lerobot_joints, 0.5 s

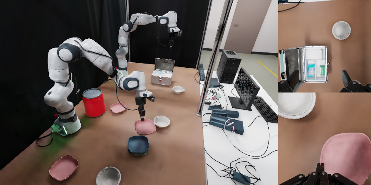R joints 14 12 6 -127 -33 138 14, 546 -384 148, 19 -30 -93, 50 -79 36, 2. L joints 2 8 -11 -83 4 96 -6, 620 462 466, 8 3 -100, -4 -100 -3, 87. Camera 782 -1179 875, -27 82 -51, 95 31 0
{"right_j1.pos": 14.2, "right_j2.pos": 12.4, "right_j3.pos": 6.4, "right_j4.pos": -126.5, "right_j5.pos": -33.4, "right_j6.pos": 137.6, "right_j7.pos": 13.7, "right_grip.pos": 3, "left_j1.pos": 1.8, "left_j2.pos": 7.9, "left_j3.pos": -11.0, "left_j4.pos": -83.4, "left_j5.pos": 3.5, "left_j6.pos": 95.8, "left_j7.pos": -5.9, "left_grip.pos": 99}

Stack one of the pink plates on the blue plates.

{"right_j1.pos": 11.2, "right_j2.pos": 12.5, "right_j3.pos": 2.5, "right_j4.pos": -128.6, "right_j5.pos": -32.7, "right_j6.pos": 137.2, "right_j7.pos": 20.8, "right_grip.pos": 0, "left_j1.pos": 1.8, "left_j2.pos": 7.9, "left_j3.pos": -11.0, "left_j4.pos": -83.4, "left_j5.pos": 3.5, "left_j6.pos": 95.8, "left_j7.pos": -5.9, "left_grip.pos": 99}
